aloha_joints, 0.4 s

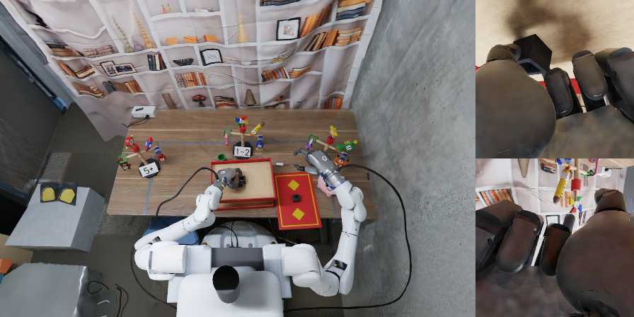R joints -73 -30 34 -112 -10 38 36, 461 -279 329, 40 65 -64, -85 1 -52, 38, tips -40 -141 234, -38 -188 234, -9 -140 134, 11 -142 126, 27 -153 114. L joints 45 39 52 -140 46 61 -28, 443 -23 147, 3 -51 -86, 98 19 -7, 34, tips -41 147 228, -41 192 229, -13 148 138, 9 151 137, 24 157 120. Camera -110 -33 1416, 47 2 -88, 0 -100 -2
[0.782, 0.683, 0.915, -2.438, 0.808, 1.067, -0.496, 0.37, -0.041, 0.147, 0.228, -0.041, 0.192, 0.229, -0.013, 0.148, 0.138, 0.009, 0.151, 0.137, 0.024, 0.157, 0.120, -1.281, -0.529, 0.594, -1.958, -0.175, 0.671, 0.624, 0.39, -0.040, -0.141, 0.234, -0.038, -0.188, 0.234, -0.009, -0.140, 0.134, 0.011, -0.142, 0.126, 0.027, -0.153, 0.114]

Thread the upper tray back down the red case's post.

[0.856, 0.669, 0.892, -2.335, 0.751, 0.964, -0.369, 0.00, -0.041, 0.147, 0.228, -0.041, 0.192, 0.229, -0.013, 0.148, 0.138, 0.009, 0.151, 0.137, 0.024, 0.157, 0.120, -1.281, -0.529, 0.594, -1.958, -0.175, 0.671, 0.624, 0.38, -0.040, -0.141, 0.234, -0.038, -0.188, 0.234, -0.009, -0.140, 0.134, 0.011, -0.142, 0.126, 0.027, -0.153, 0.114]
